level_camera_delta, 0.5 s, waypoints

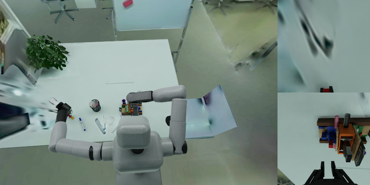R -15 1171 600, 9 93 36, -100 9 3, 15. L -650 1311 553, -27 95 17, 55 0 83, 14. Camera 1345, 0 86 52, 100 0 0

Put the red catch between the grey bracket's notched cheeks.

R499500499500502501501 L501495501501501500486
